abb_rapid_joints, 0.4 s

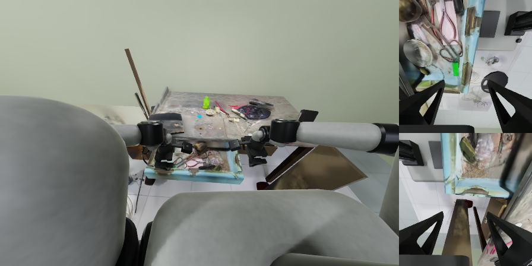R joints -54 74 -75 -141 -8 57 -57, 351 -186 59, 2 -1 -100, 100 0 2, 89. L joints -53 74 -75 -142 -7 59 -57, 340 186 53, -1 1 -100, -100 -2 1, 89. Torso joints 480. Base. Camera 66 60 510, 70 -3 -71, -2 -100 2
T_ROB_R: MoveAbsJ [-53.9,73.7,-74.5,-141.3,-7.5,57.3,-57.2], vmax, fine, tool0;
T_ROB_R: g_MoveTo 89.5;
T_ROB_L: MoveAbsJ [-53.1,73.9,-75.2,-141.9,-6.7,59.1,-56.5], vmax, fine, tool0;
T_ROB_L: g_MoveTo 89.0;
Set_torso [480.0];
Set_base [0.0,0.0,0.0];

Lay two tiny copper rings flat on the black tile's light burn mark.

Set_base [20.0,0.0,0.0];
